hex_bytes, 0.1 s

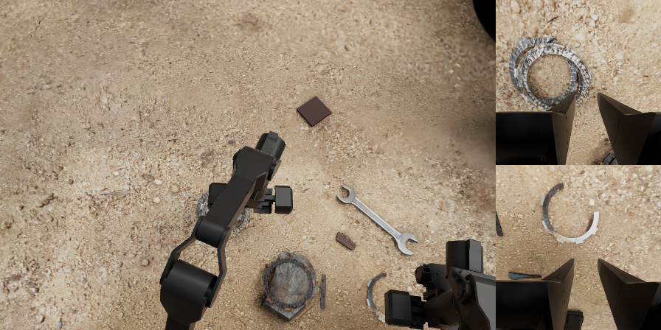R 349 857 74, -1 100 -3, 99 1 -13, 29. L 0 909 325, -7 100 1, 100 7 -2, 27. Camera 958, 0 90 44, 100 0 0

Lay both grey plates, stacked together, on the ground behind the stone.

7FE8027FC8038037E0AAB8047FF821800800800AE1
